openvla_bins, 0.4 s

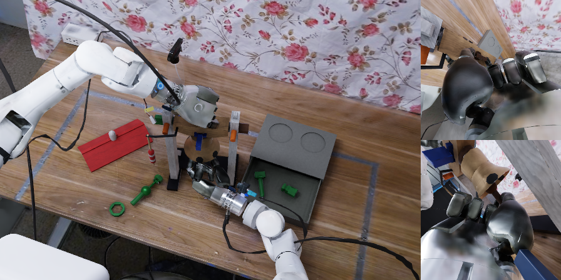R -26 41 1387, -14 -90 40, 99 -11 8, 13, tips 4 -160 235, 4 -181 237, 9 -149 145, 31 -152 138, 49 -153 126. L -24 -60 1229, 9 4 100, 99 12 -9, 32, tips -33 151 226, -33 194 224, -17 159 128, 3 162 122, 21 171 111. Camera 1311, 0 -56 -83

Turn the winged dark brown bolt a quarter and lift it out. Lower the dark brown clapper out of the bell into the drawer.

128 127 127 128 128 128 10 128 128 128 128 128 128 128 128 128 128 128 128 128 128 128 128 128 128 128 116 109 53 128 128 128 128 128 128 128 128 128 128 128 128 128 128 128
